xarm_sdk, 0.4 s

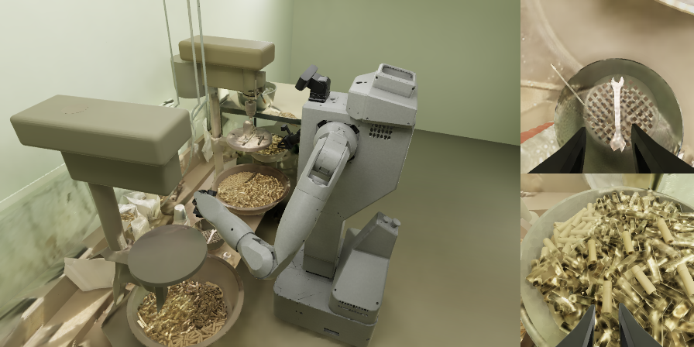R 398 -452 267, 83 -5 -55, -6 -100 0, 20. L 550 163 157, 18 -43 -89, -98 -15 -13, 38. Camera -145 1185 1240, 31 -76 -56, -93 -38 0
right.set_servo_cartesian([397.9, -452.1, 267.5, -179.7, -56.6, -3.9])
right.set_gripper_position(189)
left.set_servo_cartesian([550.2, 162.9, 157.4, -172.0, -26.5, -84.9])
left.set_gripper_position(355)

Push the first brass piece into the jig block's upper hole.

right.set_servo_cartesian([402.1, -453.7, 267.4, -178.9, -57.0, -5.6])
right.set_gripper_position(190)
left.set_servo_cartesian([550.1, 162.6, 157.3, -171.9, -26.5, -85.0])
left.set_gripper_position(357)
